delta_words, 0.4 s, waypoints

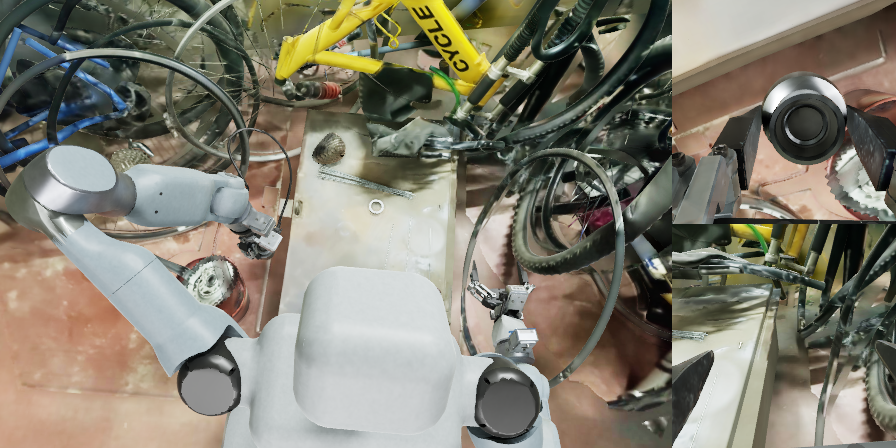R 385 1113 298, 2 29 96, 100 1 -3, 101. L -171 1225 358, 16 98 -8, -45 0 -89, 52. Camera 1526, 1 94 33, 100 -1 0

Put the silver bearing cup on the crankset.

R right 43 up 6 near 54 tipnear 1 cw 3 tipright 1 L left 111 down 8 near 41 ccw 5 close 12
